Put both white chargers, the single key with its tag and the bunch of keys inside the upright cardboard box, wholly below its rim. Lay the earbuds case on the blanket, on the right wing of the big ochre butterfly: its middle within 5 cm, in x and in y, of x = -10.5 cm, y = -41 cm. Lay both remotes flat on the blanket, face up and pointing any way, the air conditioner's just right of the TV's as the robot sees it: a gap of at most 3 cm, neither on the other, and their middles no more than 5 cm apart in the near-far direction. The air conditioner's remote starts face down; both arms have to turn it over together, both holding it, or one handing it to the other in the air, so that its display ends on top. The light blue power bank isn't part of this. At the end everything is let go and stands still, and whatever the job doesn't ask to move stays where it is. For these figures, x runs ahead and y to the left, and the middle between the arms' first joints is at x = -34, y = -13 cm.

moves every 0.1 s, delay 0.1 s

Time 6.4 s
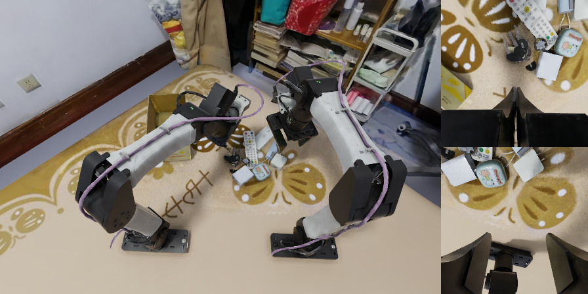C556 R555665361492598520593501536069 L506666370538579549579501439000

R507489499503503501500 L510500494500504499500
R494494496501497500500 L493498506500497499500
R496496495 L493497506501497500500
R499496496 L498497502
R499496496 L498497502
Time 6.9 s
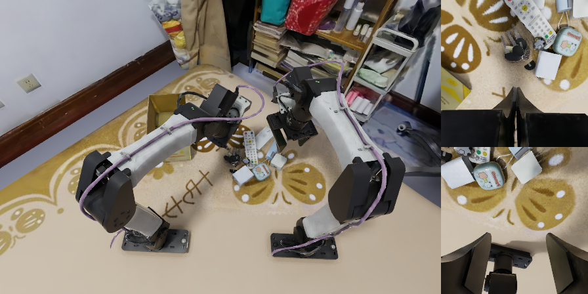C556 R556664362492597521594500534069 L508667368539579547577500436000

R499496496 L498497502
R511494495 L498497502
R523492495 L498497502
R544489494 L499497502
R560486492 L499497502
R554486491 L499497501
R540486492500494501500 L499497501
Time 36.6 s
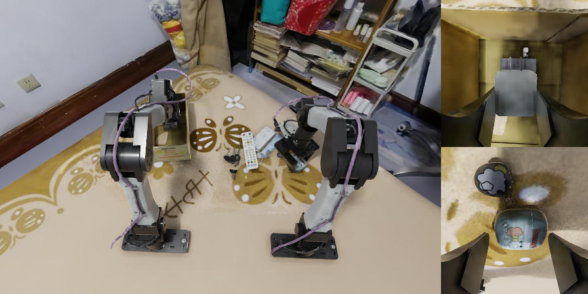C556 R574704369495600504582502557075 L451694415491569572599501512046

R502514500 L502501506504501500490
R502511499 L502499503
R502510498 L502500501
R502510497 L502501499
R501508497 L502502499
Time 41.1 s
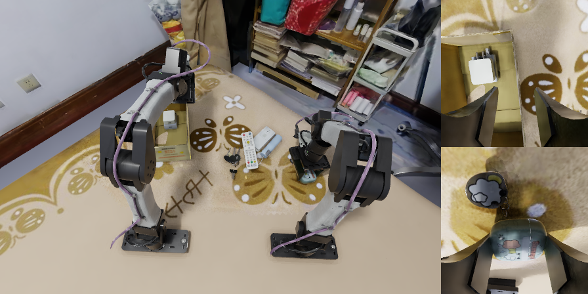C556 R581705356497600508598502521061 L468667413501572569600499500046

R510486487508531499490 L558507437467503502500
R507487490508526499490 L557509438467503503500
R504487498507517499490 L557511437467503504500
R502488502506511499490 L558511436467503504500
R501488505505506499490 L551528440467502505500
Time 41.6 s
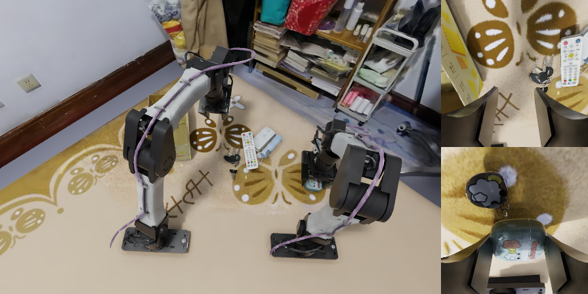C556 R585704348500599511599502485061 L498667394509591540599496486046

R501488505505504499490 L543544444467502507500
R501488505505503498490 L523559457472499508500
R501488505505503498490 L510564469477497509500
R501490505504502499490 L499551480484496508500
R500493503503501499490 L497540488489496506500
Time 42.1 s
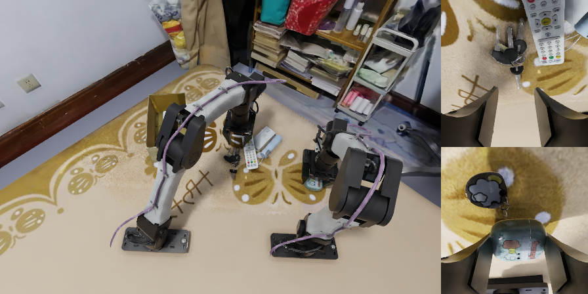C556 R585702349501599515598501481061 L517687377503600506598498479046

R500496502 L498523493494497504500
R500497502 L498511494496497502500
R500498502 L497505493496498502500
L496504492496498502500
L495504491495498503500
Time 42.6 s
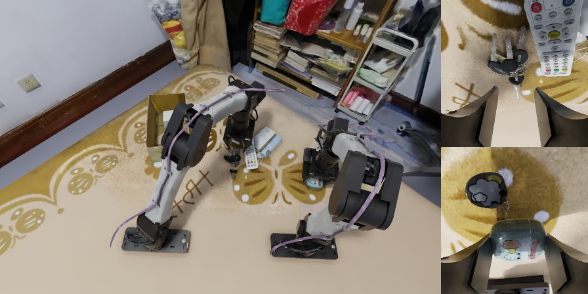C556 R585701349502599516598501480061 L518694377502600503598499481046

L495504491495498503500
L495503492496498503500
L495503492496498503500
L495502493496499503500
L495502494497500502500
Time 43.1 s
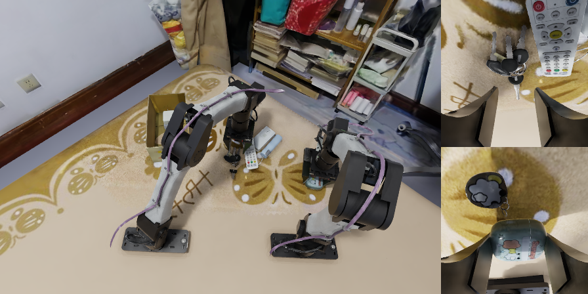C556 R585701349502599516598501480061 L517694377501600501598499482046

L497501496
L499499498
hold
hold
hold
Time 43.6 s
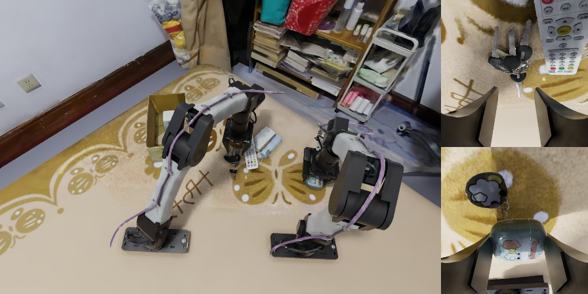C556 R585701350502599517598501480061 L516695375499600499598500482046

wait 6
R500505499 L497507502
R500509498 L494515503
R499513498 L496524504
R499518498 L500528509503500498500
R499521497 L503526513504500497500
R499523495 L504525514505500497500
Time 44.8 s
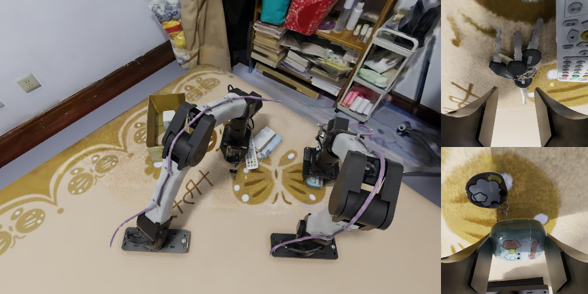C556 R585702351503598518598501480061 L514702372497600496598502482046

R498519495 L503519513504500497500
R498515496 L502514511503500498500
R499512496 L502509511503500498500
R499512494 L501508510
R498512494497500501490 L500507509
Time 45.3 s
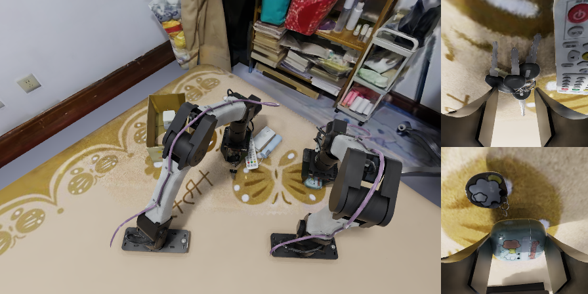C556 R586704351503598518598501480061 L515705373499600498598501482046

R498512493497500501490 L500507508
R498510494 L500506507
R499506496 L500505505
L500502503
hold
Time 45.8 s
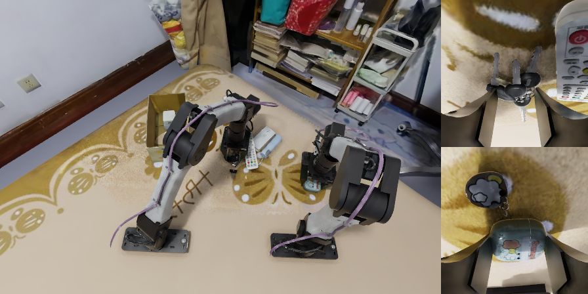C556 R585707349502599516598501480061 L515707375500600499598500482046

hold
hold
hold
R500500499499500500514 L500500501500500500460
R500500499499500500510 L500500501500500500460
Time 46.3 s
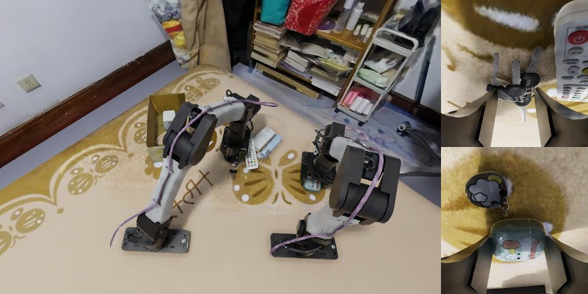C556 R585707349502599516598501480061 L515707375500600499598500482046

R500500499500500500509 L498500501500500501472
L498500501500500502474
L498500501500500502474
L498500501500500501474
L498500501
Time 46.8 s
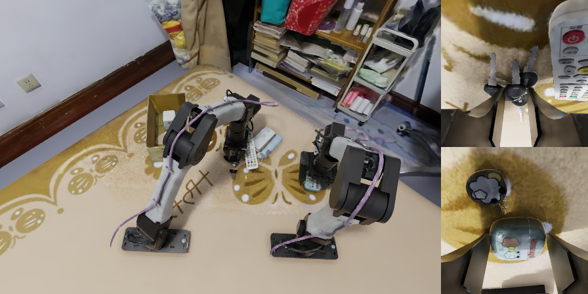C556 R585707349503599516598501480071 L516707375501600498598499482028

L498500501
L498500501
L498500501
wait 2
R499490500 L499489501501500501490
R499479500 L499477501502500500490
R498457501 L499451500503500499490
R498436505 L501428497503500497490
R484428516503497500489 L493409501505499496490
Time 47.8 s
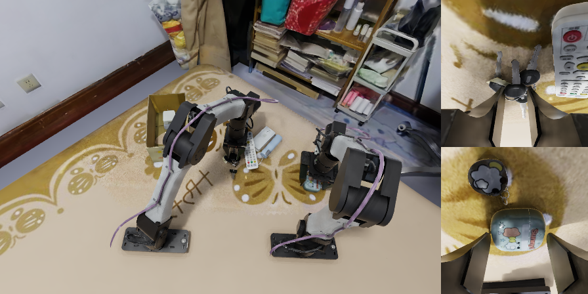C556 R585705348502599514598501480071 L515705377499600499598500482028

R466432518501494500489 L482398503506498496490
R445460519499491501494 L458409511507495497490
R437482521498492501500 L439426517508493498490
R436500525498493500500 L426450521507492500490
R438507533500494499500 L424463527507493501490
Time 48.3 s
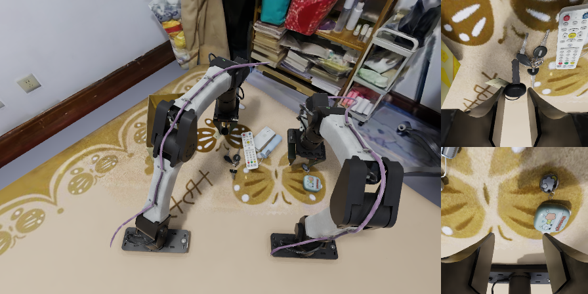C556 R567685359498598520600502497061 L503678388502600508600498491028

R438506541504495499500 L429468531510494500490
R437504548508495499500 L433468534512495499490
R440503551509495500500 L435471536512495499490
R443503550510495501500 L436472539512495499490
R456500541509497501500 L440482538510496500490
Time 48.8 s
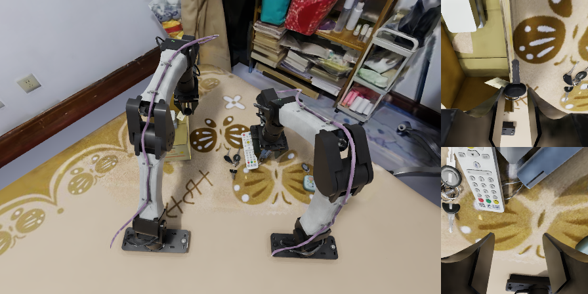C556 R542692370497599517599501513061 L470669404499598519600500506028

R467498534508499501500 L444493534507497501490
R481495525506501500500 L465506520504499500490
R490493520506502500500 L485513510503501499490
R495493515505502500500 L502508503502503499490
R495493513505502500500 L509496506506503498490
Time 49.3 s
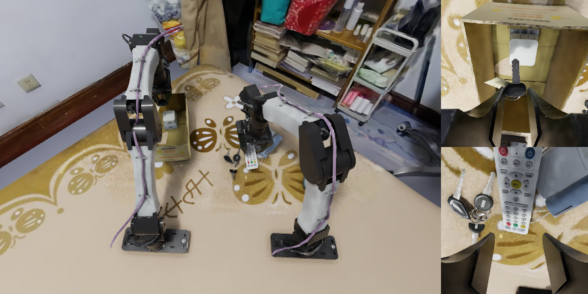C556 R532694377496598520599501516061 L448674413495598520599502515028

R495493513505502500500 L511483510510503498490
R495493513505502500500 L511483508509503498490
R496494512504501500500 L512482505508503498490
R497497508 L512481505508503498490
R499500504 L510481503507502498490
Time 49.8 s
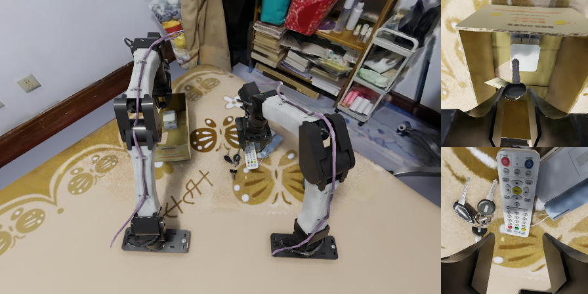C556 R531692380496597523599501515061 L448676414495598521599502514028

L510482503506502498490
L508487502504501499490
L505496501
L503501501
hold
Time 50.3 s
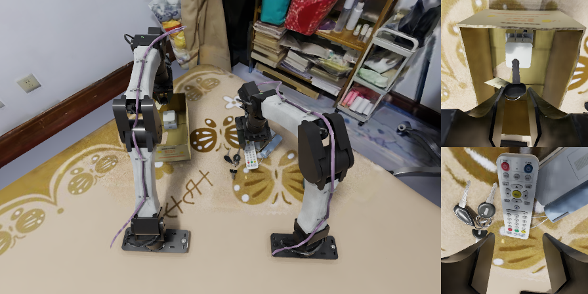C556 R531692380496597524599500515061 L450671415495596527599501512028

hold
hold
hold
hold
R500505499 L500510500
R499511500501500501500 L500519500
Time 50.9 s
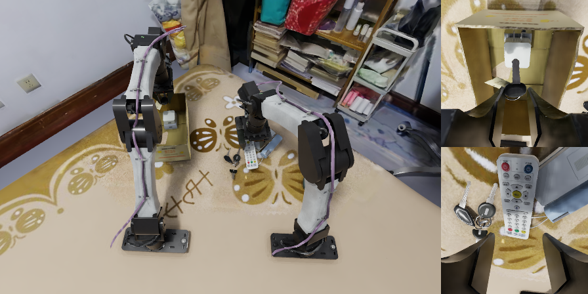C556 R531692380496597524599500515061 L450671415496596527599501512028

R499520500 L500530499
R500529498501500500500 L500532500
R501534495 L501529504504500499490
R501532495 L501526506505500499490
R501526497 L501520508506500500490
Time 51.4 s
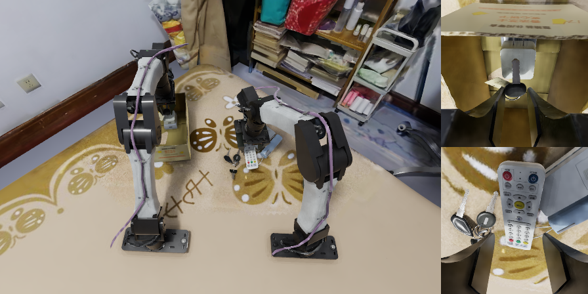C556 R530698381495597526599501515061 L451685413497597522599501512028

R502522497 L500516507505500500490
R503516497 L500507506505500500490
R503512495 L500500504504500500490
R504510494 L500499503
R504509493
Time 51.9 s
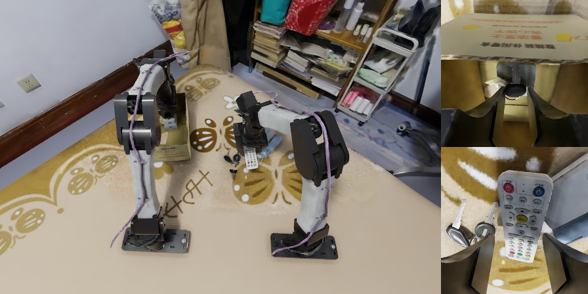C556 R530703382495596527599501515061 L451691415497597526599500512028

R505509492
R505509492 L500500498
R504508493 L500500497
R503504496 L500500497
R501502499 L500500498
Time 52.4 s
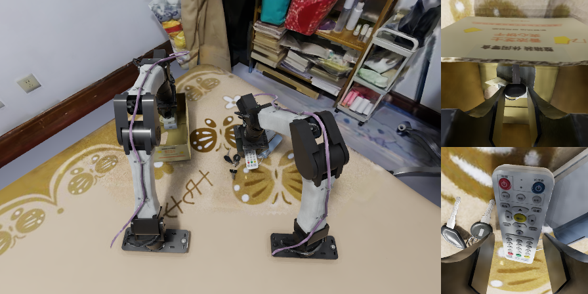C556 R531705380496597526599500515061 L451691415497596527599500512028

hold
hold
hold
R501500500500500500460 L500500499499499500514
R501500500500500500460 L500500499500499500510
R501500500500500500460 L500500499500500500508
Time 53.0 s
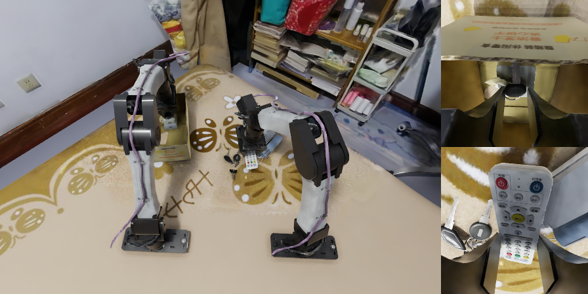C556 R531705380496597526599500515044 L451691415497596527599500512033

R500500500500500501460
R500500500500500500460
R500500499500500500460
hold
hold
hold
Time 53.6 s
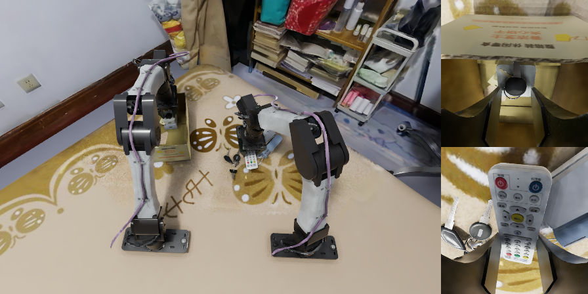C556 R531705380496597526599500515043 L451691414497596527599500512037

hold
R501489499 L503489498
R501478498 L507479497
R509468481496503500490 L515456492502500500500
R516459465493505500490 L522436490504499500500
R525462444489508500490 L531423485505500500500
R532474427485510500490 L536421478504501501500
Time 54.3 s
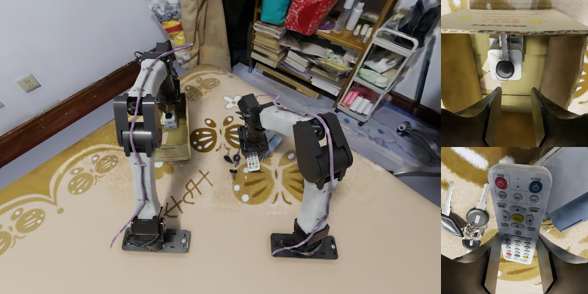C556 R533700375497597523599500513043 L456679414498595531599498510037

R536489419481511500490 L548453466498504502519
R534496421480511500490 L556487457492507504519
R523494439484509501490 L558523453488509506512
R515491454488507502490 L556544456487509507500
R506490473493505503490 L552551463489509508500
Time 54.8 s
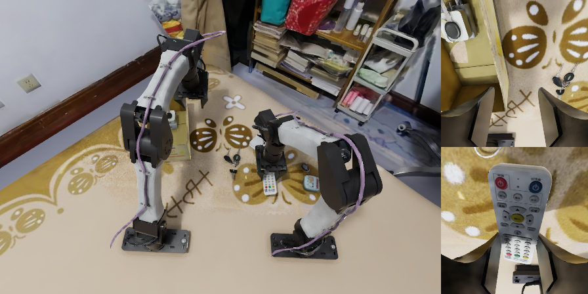C556 R546699350502600505600498501043 L481666400503596529600498496056

R502490482495503503490 L552546474495509507500
R500490488496502503490 L554543480498509505500
R499490490497502503490 L556545480498509505500
R499490490497501502490 L553547482497508505500
R500490490497501502490 L550553482495508506500
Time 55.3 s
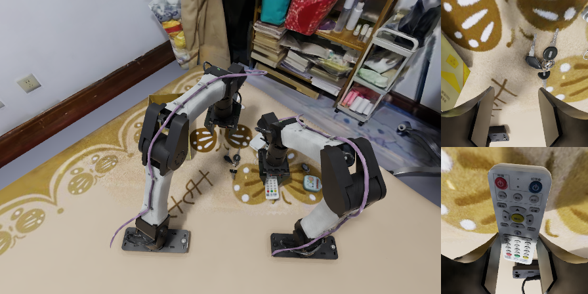C556 R547699347502600502600498498043 L506681383504598518597500478056

R500491491497501502490 L537551487495505507500
R500493494 L525544491495503507500
R500496497 L510530498498500506500
R499497500 L502521503499499505500
R499498502 L497517506499498505500
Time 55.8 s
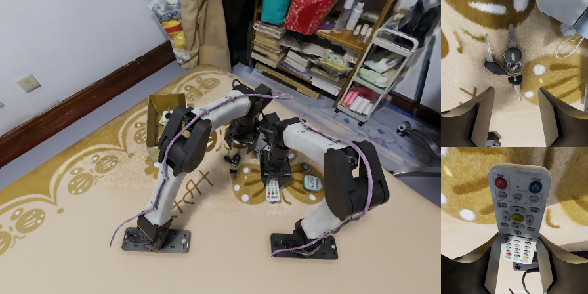C556 R547697344500600499600500497043 L520691376503599514595501468056

R499498504 L496517505499498505500
R499498504 L496517505499499505500
R499498504 L496517505499499505500
R499498504 L496515505499499505500
R499499504 L497509504500499503500
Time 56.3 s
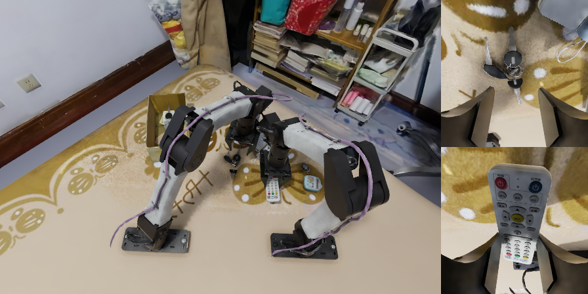C556 R547697344500600498600500497043 L520695376501599512595503469056

R499499503 L499501504
R500500501 L500496504
L500496503
L500496502
L500497502
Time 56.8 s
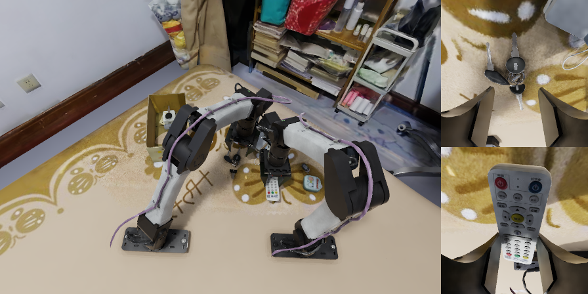C556 R547696344500600499600500497043 L520697377499599513595505469056

L500497501
L500498501
L500498500
L499498500
L499498500
L500498500
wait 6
R500508497 L500507500
R499516493 L499516501
R500526493 L499526501
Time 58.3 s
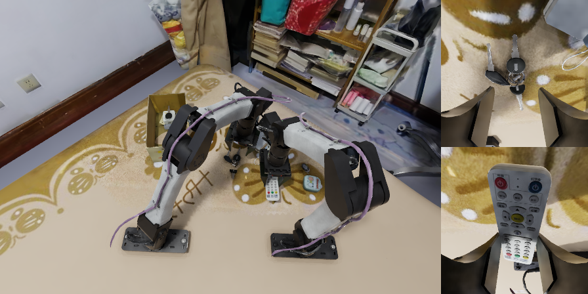C556 R547697344499600500600501497043 L520696378499599514595505469056

R499532494 L497535499
R498531499 L497536498
R497529501 L497535498
R498522501 L498529498
R498515500 L497525497497501502500
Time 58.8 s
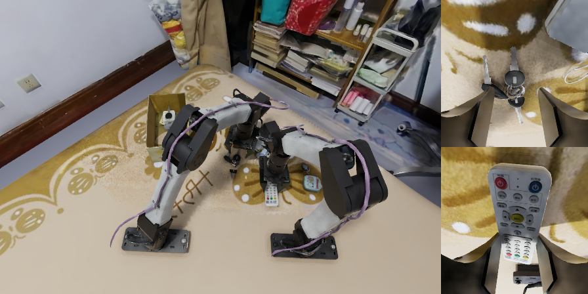C556 R547705343499600500600501497043 L520702379501599515595504470056

R499511498 L495523495496501503500
R500510496 L494522494496501504500
R500509494497500499490 L493522493495500504500
R501509493497500498490 L493522492495500504500
R501508494497500498490 L493519493496500504500
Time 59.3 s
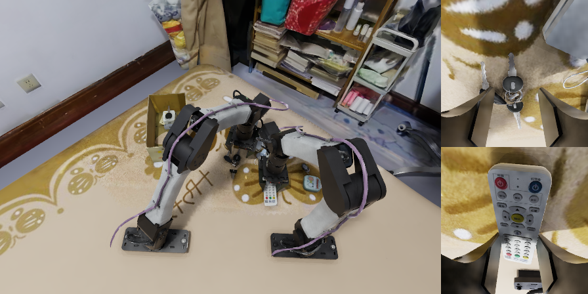C556 R547707344499600502600502496043 L521705379501599516595504470056

R500505496 L496511495497501502500
R499502499 L499503499
R499502499 L499502499
hold
L500502499
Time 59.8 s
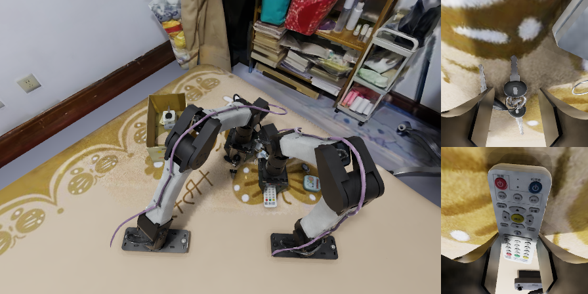C556 R547708343499600500600501496043 L519708378499599513595505470056

L499502499
L500502499
L499502499
L499502499
L500502499
L500502499
R500501499499499500514 L500502499500500500460
R500501499499499500510 L500502499500500500460
R500501499499499500509 L500502499500500500460
L500502499499500500468
L500502499499500500468
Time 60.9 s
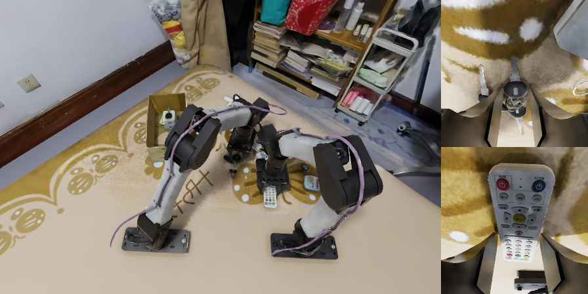C556 R547709342500600499600500496053 L519708378499599514595505470034

L500502499499500500468
L500502499
hold
L500502499
L500502499
hold
L500502499
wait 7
L501490499
L501479499
L500455501
L498432501
R500488501 L483417504502497499490
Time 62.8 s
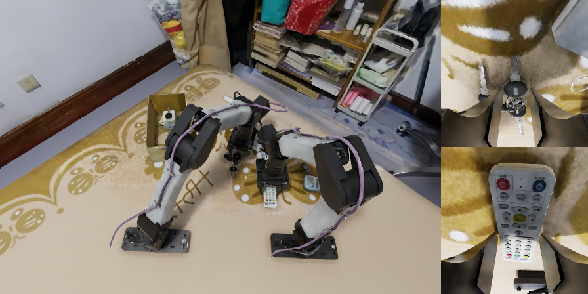C556 R547709342500600499600500497053 L520704379498599513595506470034

R500476501 L466412503503495499490
R497462518504507499509 L442419503505491499490
R494453535508514498509 L429423508508489498490
R491463558512524495506 L423432511510488498490
R493478570513533492500 L420444510510488499490
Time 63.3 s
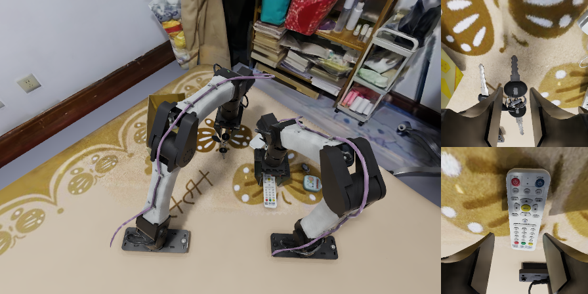C556 R544698350498600506600502493061 L504681387499598518599504483034

R495493578513540490500 L421454509510489500490
R496499581514543490500 L423456510510489500490
R498498578516541491500 L424453512512490499490
R498495574516538491500 L426450513513490499490
R501497556513531492500 L433451513514491498490
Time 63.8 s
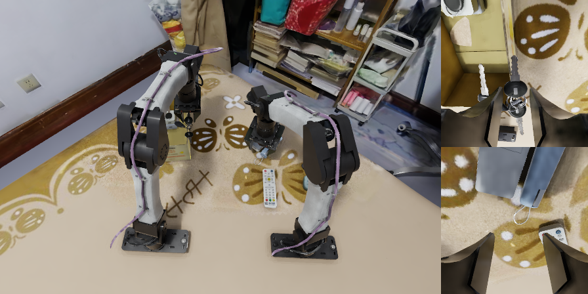C556 R539694380512597522589500454061 L470671395495597525600503506034

R503499542510525493500 L440452514515492498490
R506502521505517494500 L463467508513497498490
R506502511503511495500 L483481504511501498490
R506502506501508496500 L500484501510504498490
R505502505501506497500 L507481502510504498490
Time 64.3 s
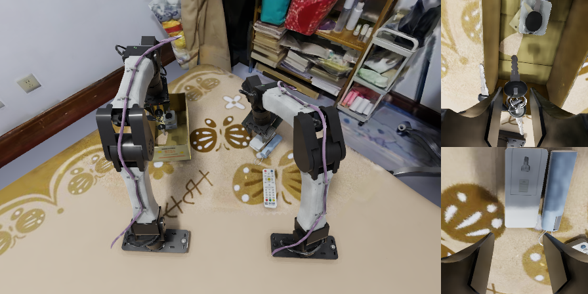C556 R539693392521594527577501436061 L448668398491596528598503521034

R505502505501505497500 L508474504511504499490
R504503505501504497500 L508471505511504499490
R503503505501503498500 L508471503510503499490
R502502503 L508471502510503499490
R501500502 L506473502510503500490
